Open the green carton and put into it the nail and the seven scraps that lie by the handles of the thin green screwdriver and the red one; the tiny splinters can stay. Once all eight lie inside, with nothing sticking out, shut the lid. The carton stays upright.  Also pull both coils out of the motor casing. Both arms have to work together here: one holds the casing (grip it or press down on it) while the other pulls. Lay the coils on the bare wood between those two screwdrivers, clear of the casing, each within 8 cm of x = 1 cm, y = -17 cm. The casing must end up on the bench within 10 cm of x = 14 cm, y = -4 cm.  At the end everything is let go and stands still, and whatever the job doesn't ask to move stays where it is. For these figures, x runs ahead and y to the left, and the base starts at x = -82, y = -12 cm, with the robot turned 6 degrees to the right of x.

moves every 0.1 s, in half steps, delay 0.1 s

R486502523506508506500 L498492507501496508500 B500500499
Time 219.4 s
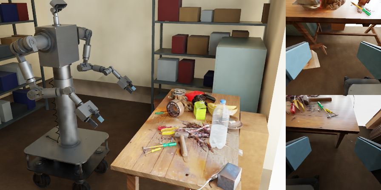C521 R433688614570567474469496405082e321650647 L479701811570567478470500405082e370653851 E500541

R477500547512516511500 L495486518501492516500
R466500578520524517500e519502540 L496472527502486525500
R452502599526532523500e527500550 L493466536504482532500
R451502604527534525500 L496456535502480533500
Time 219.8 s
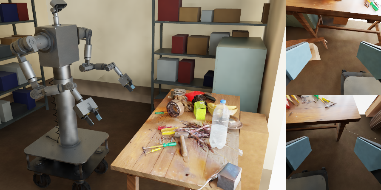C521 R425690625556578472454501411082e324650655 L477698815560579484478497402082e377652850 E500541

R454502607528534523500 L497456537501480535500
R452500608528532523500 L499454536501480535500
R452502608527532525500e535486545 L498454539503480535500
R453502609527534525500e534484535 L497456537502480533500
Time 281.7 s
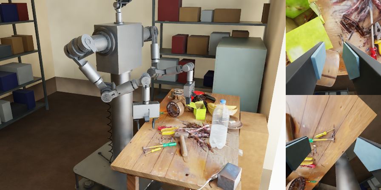C521 R506682586500600500402500482082e449634599 L586690704501600500463500407029e529636725 E500541

L412540452501460502500
L410544453501458502500e430506499
L412544452498458501500e449514527
L412544456501462502500
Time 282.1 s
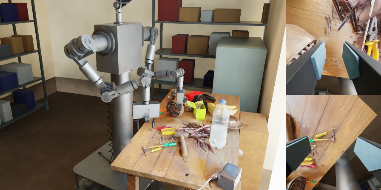C521 R506682586500600500402500482082e449634599 L567699692501600499496499400029e513638723 E500541

L414544455501462502500
L414544455501460502500e468506521
L417544456501460502500e477506520
L419542457500462500500
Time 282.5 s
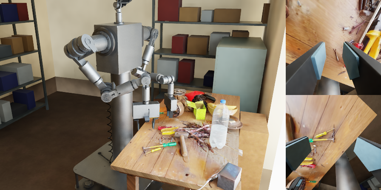C521 R506682586500600500402500482082e449634599 L549708682500600499528499404029e505639727 E500541

L438530469500472500500
L457520478501482502500e497502506
L481510490500490500500e506502506
hold
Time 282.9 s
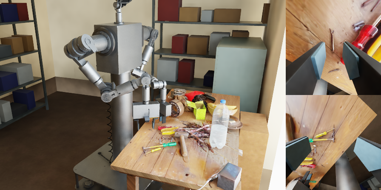C521 R506682586500600500402500482082e449634599 L537715676500600500546500411029e501639728 E500541

hold
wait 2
L499518503500498500495
L499536505500496500495
L500534507501496502495e530508520
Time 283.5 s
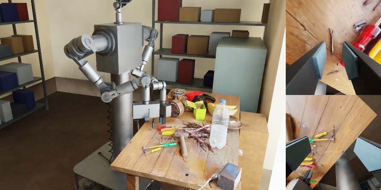C521 R506682586500600500402500482082e449634599 L537717676501600499547499412026e502640729 E500541

L500526504e539510524
L502520503
L501514502
L501508502500500500495
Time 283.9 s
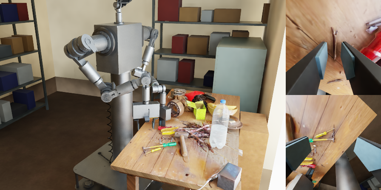C521 R506682586500600500402500482082e449634599 L537723677500600499549500413023e507641732 E500541

L500504500500500500495e536506518
L500504500502500499494e545506522
L505502501501502497494
L503500501499500498494
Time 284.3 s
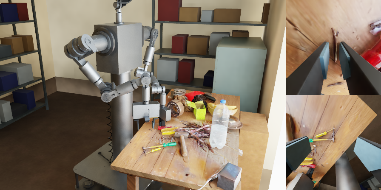C521 R506682586500600500402500482082e449634599 L537725677500600500549500413016e513642735 E500541

L500500500500500500495
L500500500500500500495e524500509
L500500500500500500495e522502510
L503500501500502500495
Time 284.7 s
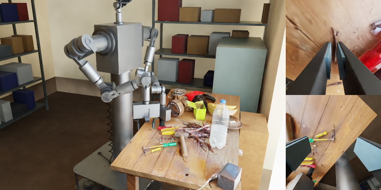C521 R506682586500600500402500482082e449634599 L537724677500600500550500413008e515642736 E500541

L500502504500502500495
L501498502500500500495
hold
L500498500500500500507
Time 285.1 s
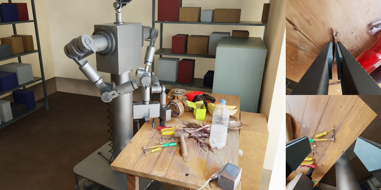C521 R506682586500600500402500482082e449634599 L537724677500600499549499413005e515642736 E500541

L501478502
L504458502
L530448515500514500500
L555446531500526500500e562500536
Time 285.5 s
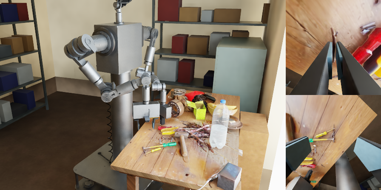C521 R506682586500600500402500482082e449634599 L538718678500600500547500412005e517642738 E500541

L574440540499532498500e581496543
L586438549499538498500
L590436547499536498500
L589438550501536497500
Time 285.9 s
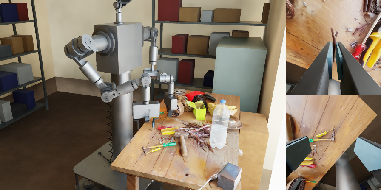C521 R506682586500600500402500482082e449634599 L554705687499600499523500403005e532641746 E500541

L591442549499538498500
L595448552499538498500
L599460556502536499500
L603472558502536499500
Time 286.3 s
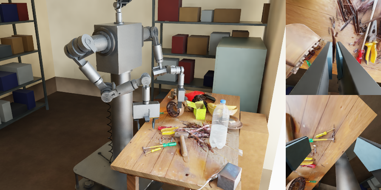C521 R506682586500600500402500482082e449634599 L573694698499600499493499400005e549634755 E500541

L604482560501536497500e558456545
L602488561501536497500e551456540
L601490562500536500500
L603490563500536500500
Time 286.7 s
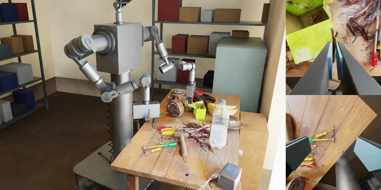C521 R506682586500600500402500482082e449634599 L595691711500600499463499407005e562625764 E500541

L589508555501532497500
L574526545502526499500
L538550526501512502500
L514566508
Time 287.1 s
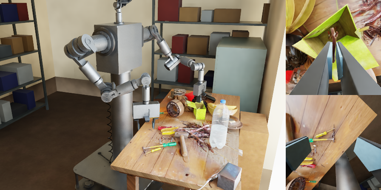C521 R506682586500600500402500482082e449634599 L613694721500600500444500417005e570617768 E500541

L499574503
L498576501
L497562499
L497548499
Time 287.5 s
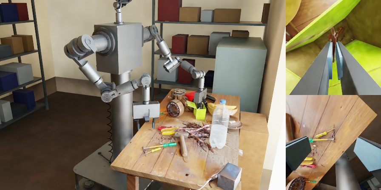C521 R506682586500600500402500482082e449634599 L614710722500600499444500417005e569620763 E500541

L497524499
hold
hold
hold
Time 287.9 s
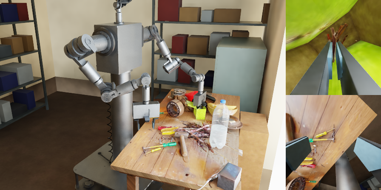C521 R506682586500600500402500482082e449634599 L614715722500600500444500417005e568621760 E500541

L500498500500500500514
L500498500500500500509
L500476500
L500454500
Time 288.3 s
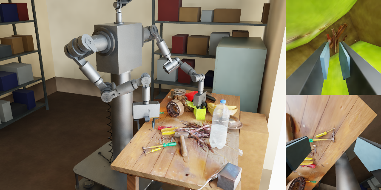C521 R506682586500600500402500482082e449634599 L613714722500600499443499417015e568620761 E500541

L503426501
L502402499
L480408486
L457422474
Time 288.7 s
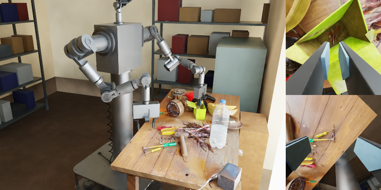C521 R506682586500600500402500482082e449634599 L612697721500600500444500417015e569618767 E500541

L426462460499498498506
L406496446499496498506
L396508445501498502506
L395506443
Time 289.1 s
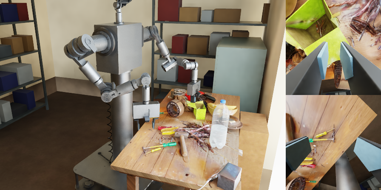C521 R506682586500600500402500482082e449634599 L596690712501600500446500416021e565622767 E500541

L394506441498498501509e446548459
L398508439498496501507e442548452
L397514442
L400518443500498500500
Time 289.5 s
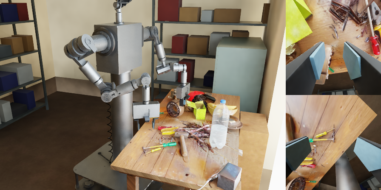C521 R506682586500600500402500482082e449634599 L574692700501600500448500415031e554632758 E500541

L402524446
L405528448498498501500
L407534452498496501500e414532455
L407536452e406528453
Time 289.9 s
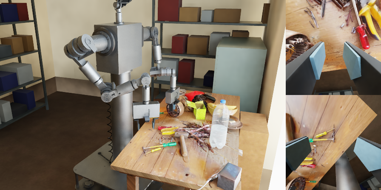C521 R506682586500600500402500482082e449634599 L554697688501600500450500414031e542638749 E500541

L405536451499496503500
L407536452
L411536454501498502500e418506458
L411534454e411502454
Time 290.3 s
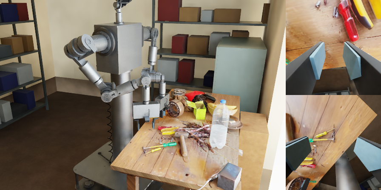C521 R506682586500600500402500482082e449634599 L535706678501600499452500412031e525642740 E500541

L408534454501496502500
L412534456
L434524466500498500500
L455516478e457492478
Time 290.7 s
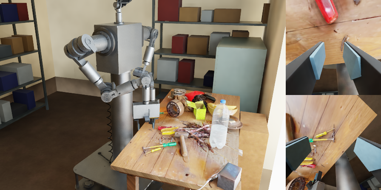C521 R506682586500600500402500482082e449634599 L516713668501600500454500411031e510642731 E500541

L478508490e471494489
L492500498
hold
hold
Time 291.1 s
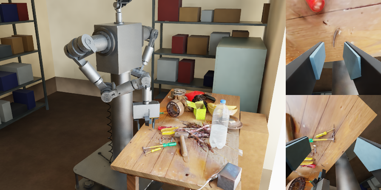C521 R506682586500600500402500482082e449634599 L511715666500600500454500411031e505641729 E500541

L502518499500506500495
L501538497500512500495
L500534500500510500495
L501526502500508500500
L501520502
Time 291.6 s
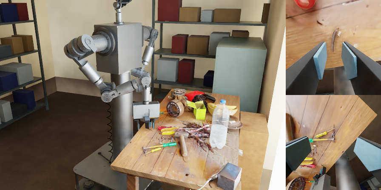C521 R506682586500600500402500482082e449634599 L511721665500600499448499415025e507641728 E500541

L500516500e486498496
L500510500500500500495e484496496
L498504501501498502495
L500502500500500500494
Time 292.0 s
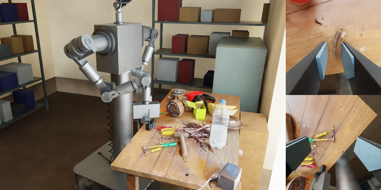C521 R506682586500600500402500482082e449634599 L512724666500600500447500415021e506640728 E500541

L500500500500500500494
L500502500500500500494
L500502500500500500494
L500498500500500500495
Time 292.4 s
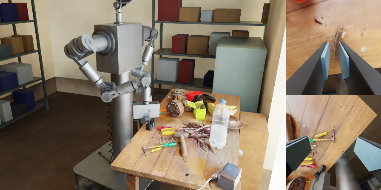C521 R506682586500600500402500482082e449634599 L512725666501600500447500415014e506640728 E500541

L498496501500500500495
L500498500500500500495
L500500500500500500495
L500500500500500500495
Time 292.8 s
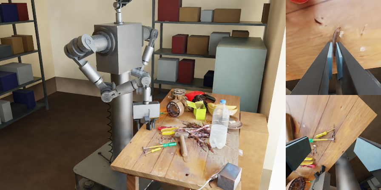C521 R506682586500600500402500482082e449634599 L512724666500600500447500415005e506640728 E500541

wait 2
L501478502500500500506
L504458502
L533454518
L564456535
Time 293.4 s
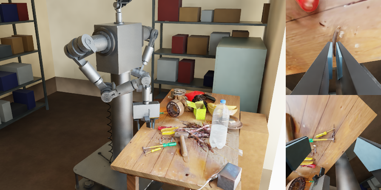C521 R506682586500600500402500482082e449634599 L513718666500600500447500415005e506641729 E500541

L583456544
L593456548
L596456551
L596454551
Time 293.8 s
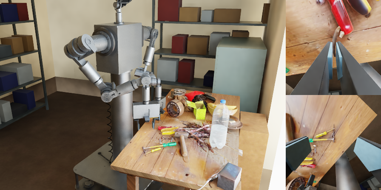C521 R506682586500600500402500482082e449634599 L531709676500600500447500415005e514643737 E500541

L596454551
L598454550
L598458550
L599458551
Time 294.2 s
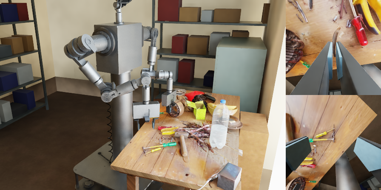C521 R506682586500600500402500482082e449634599 L552699688500600500447500415005e527642743 E500541

L602464556
L602472556
L604482560
L603488563
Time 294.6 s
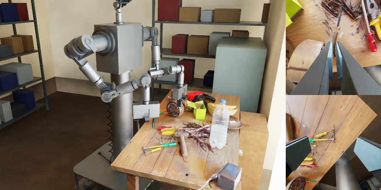C521 R506682586500600500402500482082e449634599 L573692700500600499447499415005e541638750 E500541

L603490563
L603490563
L602492564500500500500
L602492564
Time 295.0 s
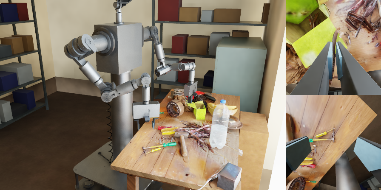C521 R506682586500600500402500482082e449634599 L595691713500600499446499416005e553632758 E500541

L588508556
L575526546
L541550527
L516566512
